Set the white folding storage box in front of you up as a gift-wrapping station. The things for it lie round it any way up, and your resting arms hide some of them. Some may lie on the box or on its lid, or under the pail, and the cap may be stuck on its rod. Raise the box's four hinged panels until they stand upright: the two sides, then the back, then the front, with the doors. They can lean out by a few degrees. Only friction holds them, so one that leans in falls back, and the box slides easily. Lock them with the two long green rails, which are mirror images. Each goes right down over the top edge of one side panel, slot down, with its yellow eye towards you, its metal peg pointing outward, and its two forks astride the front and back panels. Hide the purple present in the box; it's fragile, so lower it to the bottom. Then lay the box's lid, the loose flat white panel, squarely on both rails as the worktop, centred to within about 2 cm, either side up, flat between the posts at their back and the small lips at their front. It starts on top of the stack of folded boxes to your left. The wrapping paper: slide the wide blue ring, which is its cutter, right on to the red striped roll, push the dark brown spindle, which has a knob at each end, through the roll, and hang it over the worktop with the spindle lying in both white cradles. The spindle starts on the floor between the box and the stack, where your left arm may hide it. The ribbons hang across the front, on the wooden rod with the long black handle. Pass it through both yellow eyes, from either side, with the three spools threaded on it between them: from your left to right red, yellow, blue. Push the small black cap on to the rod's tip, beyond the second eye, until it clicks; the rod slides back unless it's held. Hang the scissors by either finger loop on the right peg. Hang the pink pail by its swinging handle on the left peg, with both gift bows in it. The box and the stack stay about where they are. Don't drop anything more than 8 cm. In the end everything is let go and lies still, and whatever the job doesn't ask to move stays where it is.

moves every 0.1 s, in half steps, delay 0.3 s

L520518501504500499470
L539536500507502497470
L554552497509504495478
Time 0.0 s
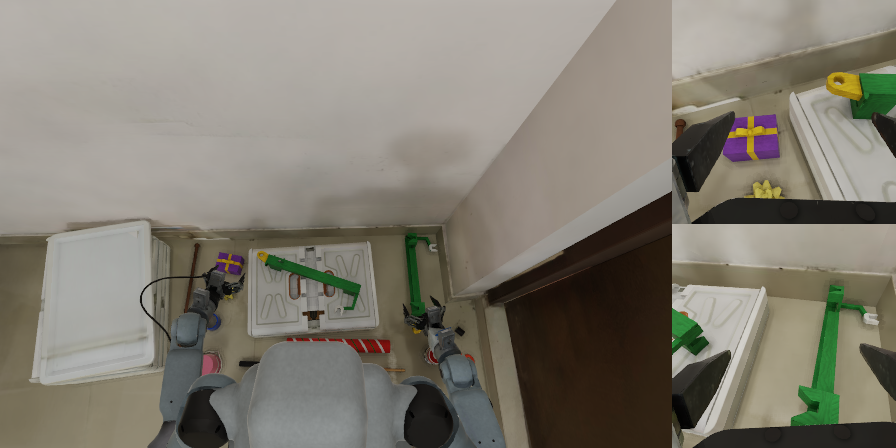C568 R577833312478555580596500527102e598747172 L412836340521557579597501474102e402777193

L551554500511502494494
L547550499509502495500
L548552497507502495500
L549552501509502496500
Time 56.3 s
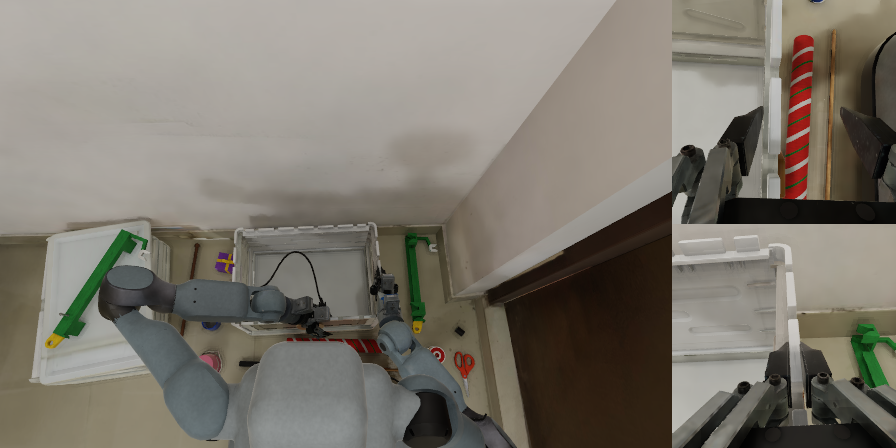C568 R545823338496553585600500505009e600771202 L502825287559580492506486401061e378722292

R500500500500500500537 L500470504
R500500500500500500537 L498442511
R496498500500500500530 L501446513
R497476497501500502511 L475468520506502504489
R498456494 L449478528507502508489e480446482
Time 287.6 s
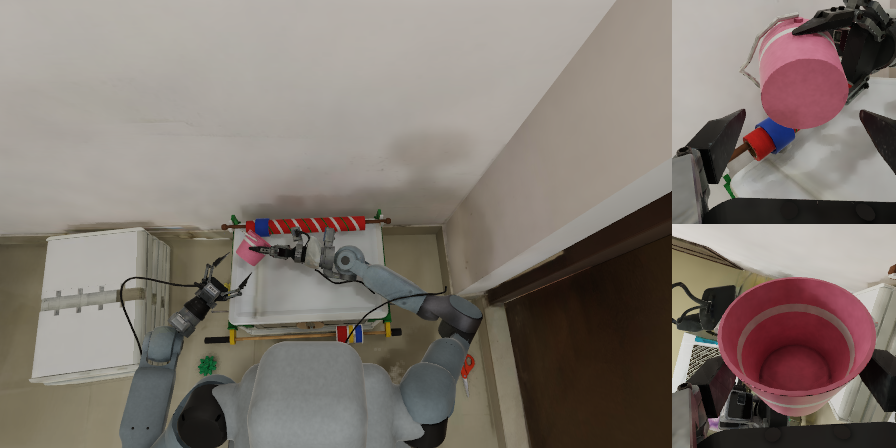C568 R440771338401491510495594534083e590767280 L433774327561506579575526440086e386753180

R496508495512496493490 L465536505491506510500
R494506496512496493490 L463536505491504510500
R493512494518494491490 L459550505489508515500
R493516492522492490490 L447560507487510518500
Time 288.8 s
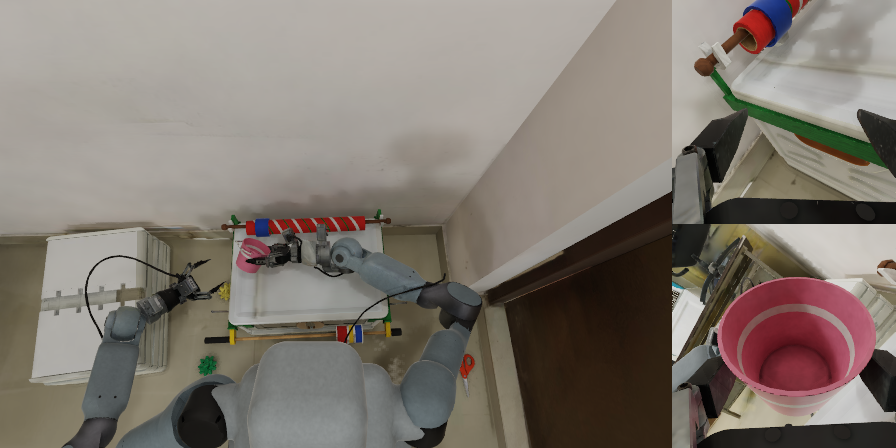C568 R438780335400508499506577564083e589761288 L409801329567540562555529422084e368743198

R494504496513496495490 L473540502491504510500
R494506496512496493490 L480542499490502508500
R495514493518494491490 L480560497486500509500e493504526
R493514492522492490490 L475574497483500511500e492506531
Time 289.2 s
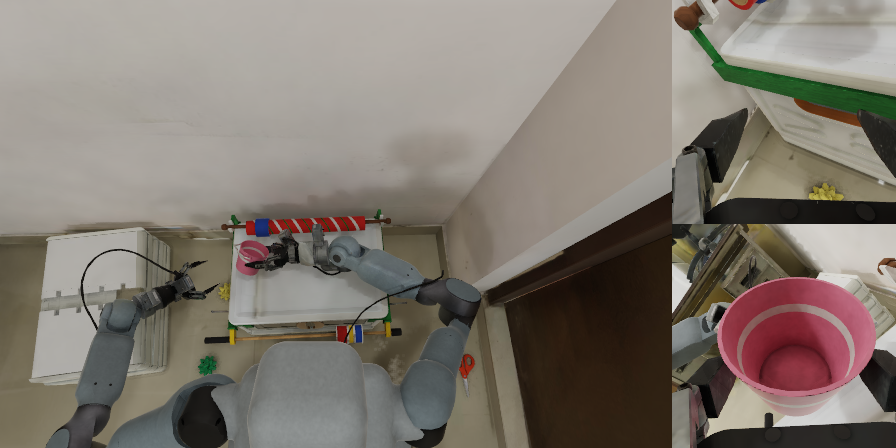C568 R437783334401515497508568573084e588759291 L403811329566550556550527418084e364741205

R493506494513494495490 L485544499489500506500
R493504492513496495490 L487542499491498505500
R493512492518494491490 L486560497486496509500
R490514491522492490490 L485576495483496511500
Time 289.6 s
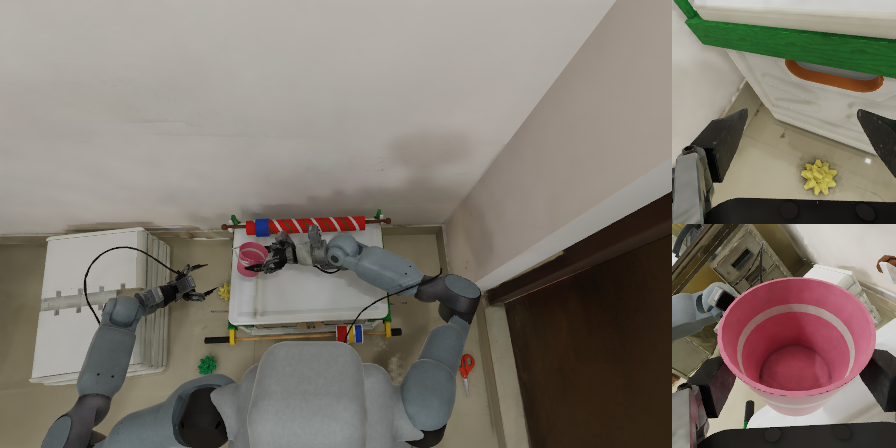C568 R436787333403522495509558581083e587756293 L400822329563559551547523415084e363741210

R492504495512496493490 L491542499491498505500
R493506494512496493490 L489542500491498505500
R495512491518492491490 L487560499486498509500
R492514490522492490490 L487574494484496508500
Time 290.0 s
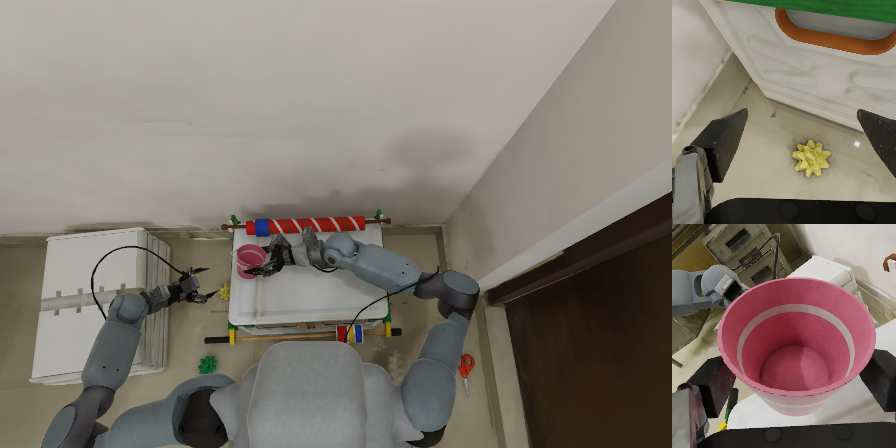C568 R435789332404528495509548587083e586754295 L398832328559566547547519414084e362742214

R493506494513496495490 L492544497491498504500
R493506492511496496490 L490544497491498505500
R493512492518494491490 L485560499486498509500
R489514489522492490490 L487574494484496508500
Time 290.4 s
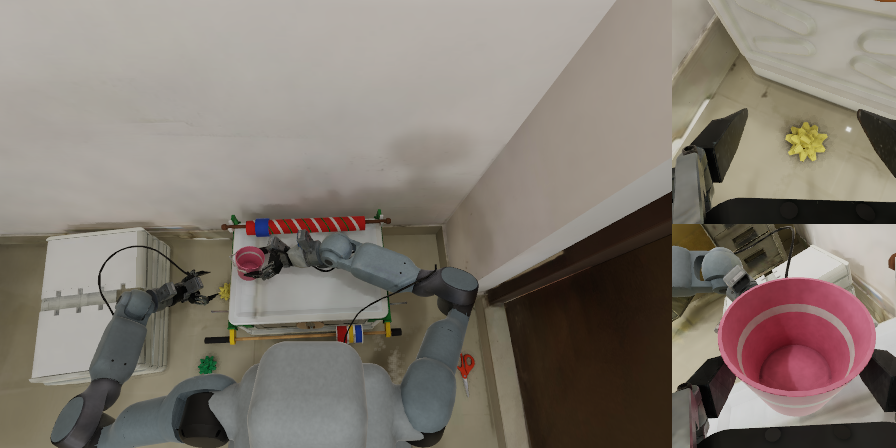C568 R434792331407535495509536593084e585752297 L396844327555573541548514413084e363747219

R493504492512494493490 L491544499491496504500
R493508492512494493490 L489544498489496506500
R493512494518494491490 L484554497486498509500
R492512490516494492490 L492556495488498507500
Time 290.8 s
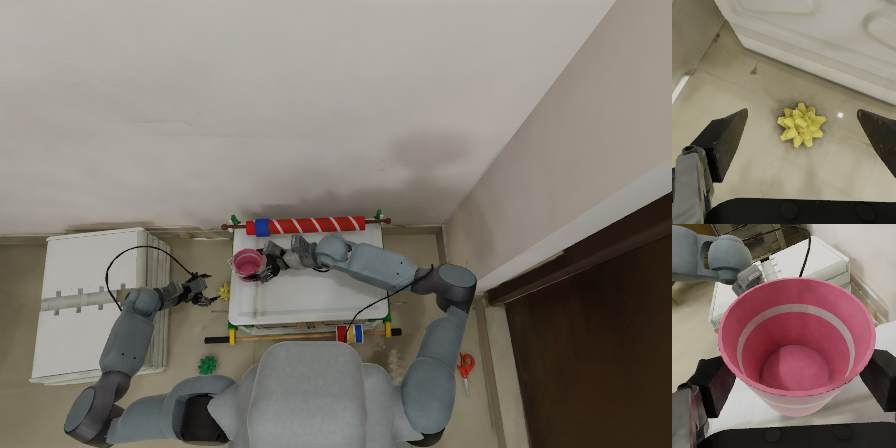C568 R433795330409541496507524597084e584750299 L394856327550579536548509413084e366753223

R493508492512496493490 L490546497489496504500
R496502495507498497490 L493526498494498502500
R495502493507496497490 L494520500496498501500
R496506495511496496490 L493524498495498504500
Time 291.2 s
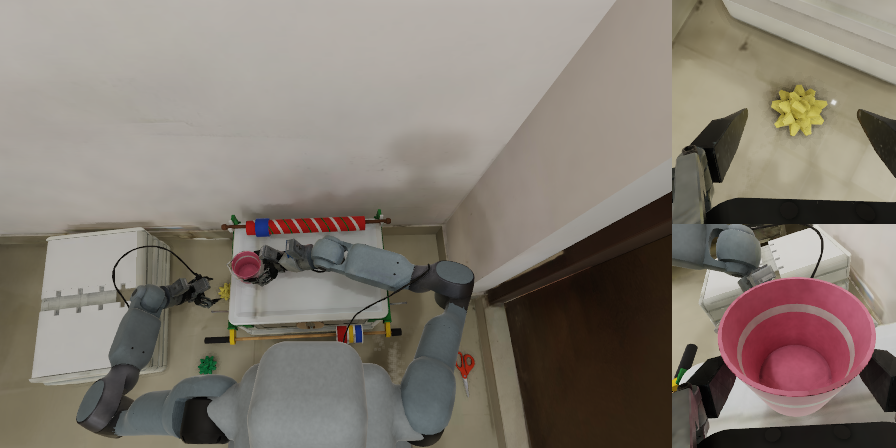C568 R432798329412547498505514599084e582748301 L392866326546584530549504413084e368758227

R494506496509496496490 L494524496495498504500
R496504495507496495490 L495520498494500502500
R497504497507498495490 L493518498
R497502497507498497490 L496516500496498501500
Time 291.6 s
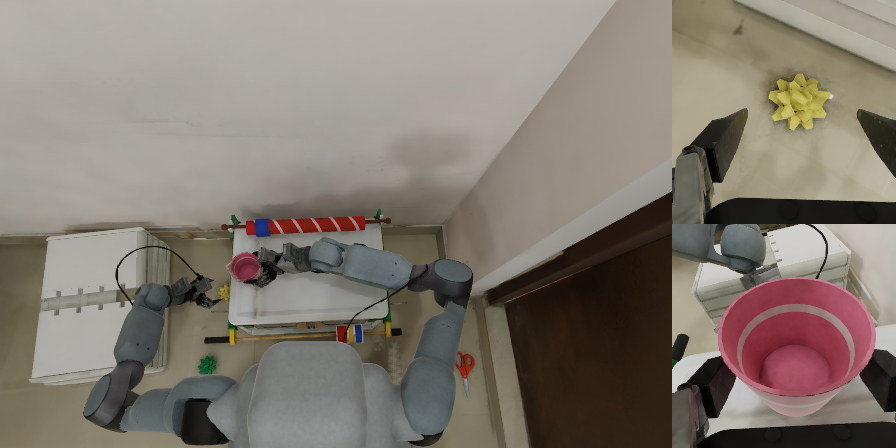C568 R431799329413549499503508600084e582747302 L391870326544585528550503413084e370760230

R495502493506496498490 L494516496
R497502497506498498490 L497514497496498501500
R497502499 L495512498
L497506499
